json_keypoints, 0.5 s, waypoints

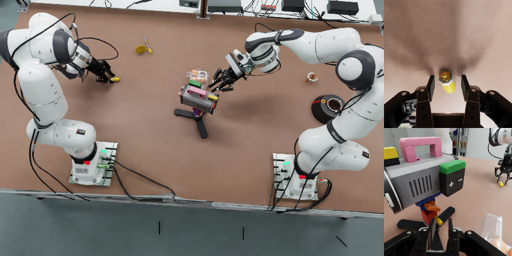R 347 -66 170, -43 78 -45, 87 49 0, 26. L 458 507 20, -1 -50 -87, 100 -1 -1, 46. Camera -302 10 1276, 36 1 -93, 6 -100 1
{"right": {"points": [398.7, -159.4, 223.7, 326.5, -76.9, 169.7, 366.7, -54.6, 169.6]}, "left": {"points": [459.8, 566.8, 124.3, 491.4, 506.7, 20.0, 425.4, 507.5, 20.4]}}

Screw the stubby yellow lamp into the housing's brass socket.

{"right": {"points": [399.1, -159.0, 223.6, 326.8, -76.5, 169.8, 367.1, -54.1, 169.7]}, "left": {"points": [460.2, 565.7, 122.5, 471.7, 505.2, 18.6, 445.7, 506.0, 18.6]}}
